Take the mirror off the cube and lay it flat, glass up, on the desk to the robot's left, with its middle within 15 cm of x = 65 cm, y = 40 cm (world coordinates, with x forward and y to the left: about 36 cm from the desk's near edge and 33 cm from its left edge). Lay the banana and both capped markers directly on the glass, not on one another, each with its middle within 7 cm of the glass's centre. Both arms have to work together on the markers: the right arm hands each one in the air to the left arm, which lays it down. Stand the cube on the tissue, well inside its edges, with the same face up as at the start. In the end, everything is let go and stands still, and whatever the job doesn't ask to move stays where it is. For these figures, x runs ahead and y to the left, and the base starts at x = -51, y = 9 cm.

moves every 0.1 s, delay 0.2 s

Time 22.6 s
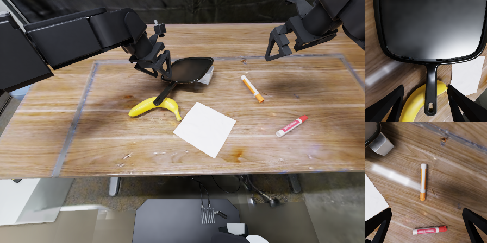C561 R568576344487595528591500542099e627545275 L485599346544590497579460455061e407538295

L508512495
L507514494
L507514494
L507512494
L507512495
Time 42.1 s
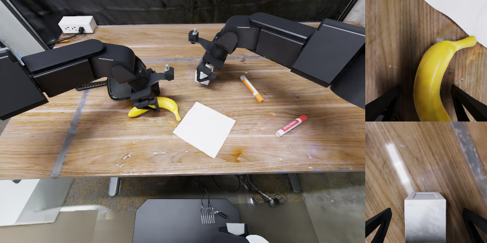C561 R519610363466593515539499592099e589545303 L479614331537593502507500400071e401547288

R498503499 L500503499
hold
hold
hold
R499500500500500500460 L500499500500501500460
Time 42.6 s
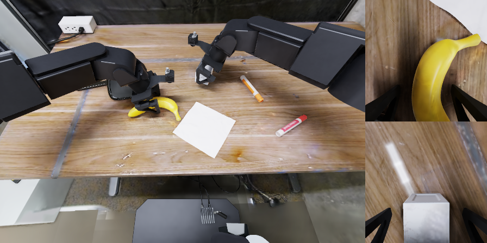C561 R519611363466593515539500592099e588546303 L479615330537593502507500400071e402548288

R499500500500500500460 L500499500500501500460
R499500500500500500460 L500499501501500500460
R500500500500500500460 L500499501501500500463
R500500500500500500460 L500499500500500500467
R501500500500500500460 L500499500500500500467
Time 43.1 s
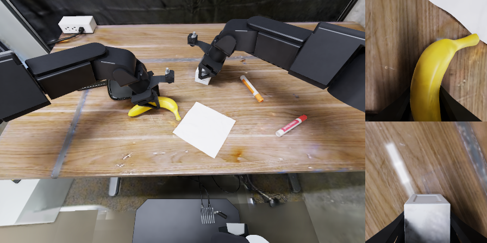C561 R518611362466593515539500592048e588546304 L479616330537593502506500400033e402548288

R501500500500500500460 L501499500500500499467
R501500500500500500460
R501491499 L498487502500498500490
R500482498 L496474503500496500490
R499477489 L491472509501490499490
